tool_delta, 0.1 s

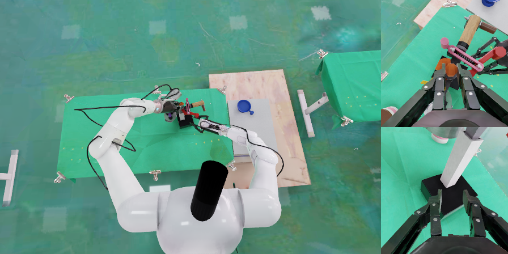R 16 1310 462, -75 49 44, 34 -28 90, 38. L -58 1143 498, 45 81 38, 66 -1 -75, 20. Camera 1415, 0 95 30, 100 0 0

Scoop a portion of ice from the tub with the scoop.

R500500500500500500501 L496499507500500500480
